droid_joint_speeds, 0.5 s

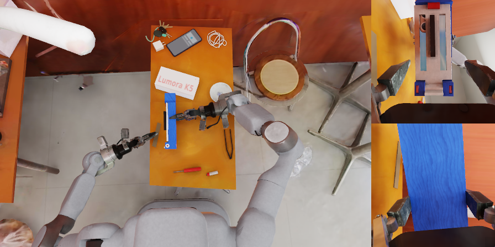R joints 19 61 -103 58 -53 33 76, 477 30 104, -19 98 -5, -17 2 98, 82. L joints 66 -44 -8 -94 -100 37 37, 415 96 100, 42 -90 6, -19 -2 98, 88. Camera 118 -30 1391, 25 0 -97, -1 -100 0

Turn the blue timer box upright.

[0.00, 0.00, 0.00, 0.00, 0.00, 0.00, 0.00, 0.54, -0.11, 0.12, 0.23, 0.00, -0.15, -0.15, 0.02, 0.00]
